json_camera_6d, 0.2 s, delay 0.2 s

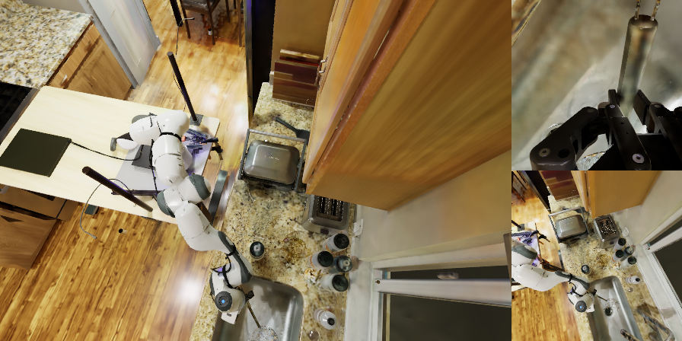R -53 646 1256, 21 43 88, 88 -47 2, 20. Camera 1355, 0 -40 -92
{"arm": {"position": [-0.053, 0.646, 1.256], "rotation": [-0.425, -0.769, 0.477, 0.881, -0.472, 0.025], "gripper": 0.020}}

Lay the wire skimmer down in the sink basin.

{"arm": {"position": [-0.064, 0.662, 1.284], "rotation": [-0.425, -0.754, 0.502, 0.881, -0.471, 0.039], "gripper": 0.000}}
